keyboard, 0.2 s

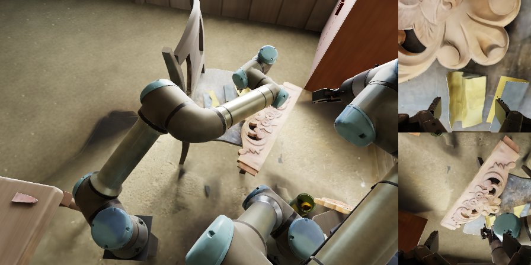R 413 566 458, 3 87 49, -100 3 1, 88. L 266 927 811, -5 97 25, -98 0 -21, 75. Camera 994, 1 86 51, 100 -2 0

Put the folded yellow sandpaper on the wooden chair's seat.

L> a1 f6 w5
